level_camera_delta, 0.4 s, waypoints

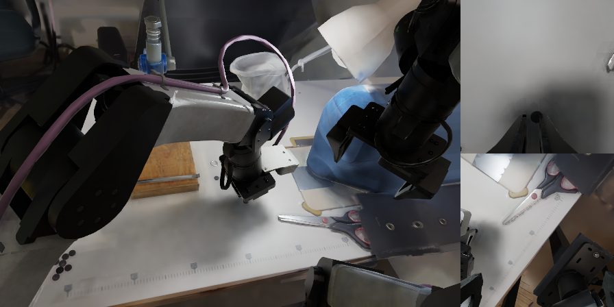R 248 335 287, 9 99 10, 77 -1 -64, 89. L 113 531 378, 25 96 14, 46 1 -89, 9. Camera 563, 10 74 66, 99 -14 0

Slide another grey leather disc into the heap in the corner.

R500500499501500499501 L518521507500500500499
